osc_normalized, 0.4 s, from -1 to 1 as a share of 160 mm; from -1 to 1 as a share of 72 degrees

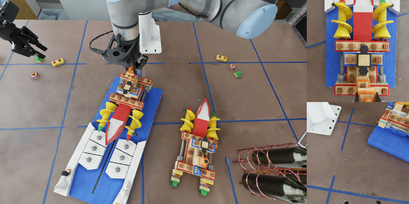R 305 -437 207, 1 49 -87, 99 14 9, 49. L 428 -41 232, 0 -2 -100, -33 -94 2, 31. Camera 795 8 705, -42 7 -91, 6 100 5

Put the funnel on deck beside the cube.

[-0.046, -0.613, -0.284, -0.197, -0.010, 0.048, -0.13, -0.003, -0.003, -0.007, -0.003, 0.001, -0.001, 1.00]
